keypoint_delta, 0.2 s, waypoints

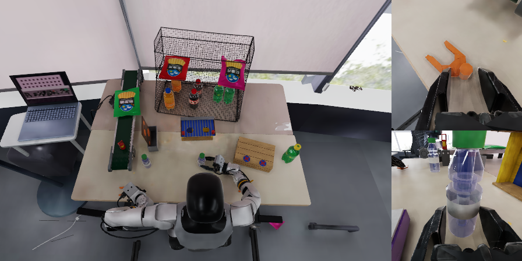R 57 1092 457, -95 13 28, 28 -1 96, 40. L -306 1108 309, -60 60 53, 65 -1 76, 34. Camera 1126, 2 86 51, 100 -2 0

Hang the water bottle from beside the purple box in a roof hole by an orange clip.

R500499499512502539490503462 L499500502476500475520500525
